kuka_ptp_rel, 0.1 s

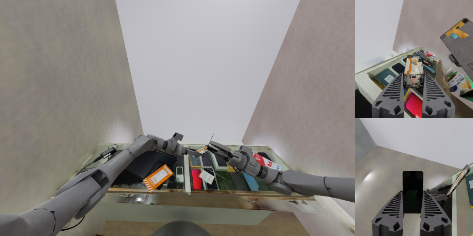R joints 2 -79 -105 -92 128 -6 68, 484 -168 221, 51 84 15, 33 -3 -94, 64. L joints 20 26 38 -80 -37 40 -43, 557 -107 86, 18 -87 -46, -82 -39 42, 67. Base. Camera 46 26 662, 87 0 -50, 0 -100 0

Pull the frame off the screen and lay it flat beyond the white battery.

R: PTP_REL {A1 -2.00, A2 -0.17, A3 3.24, A4 -0.04, A5 -0.50, A6 -0.61, A7 -0.19}
R: GRIP(55.8)
L: PTP_REL {A1 -0.51, A2 -0.50, A3 1.02, A4 -0.19, A5 1.18, A6 -0.10, A7 0.77}
L: GRIP(27.9)
